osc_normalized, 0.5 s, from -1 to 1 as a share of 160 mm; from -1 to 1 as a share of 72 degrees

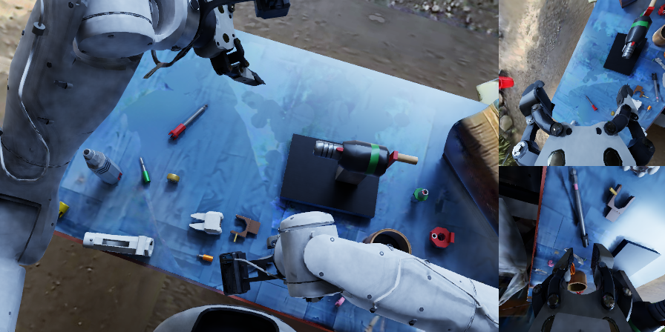R 313 -66 82, 6 10 -99, 94 33 9, 33. L 592 43 347, 43 -54 -73, -90 -34 -28, 120. Camera 232 -15 857, 30 5 -95, 17 -98 0

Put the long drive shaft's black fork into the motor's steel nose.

[-0.101, 0.204, -0.122, -0.078, 0.028, 0.091, 0.46, -0.008, -0.013, -0.004, -0.004, 0.001, -0.003, -1.00]
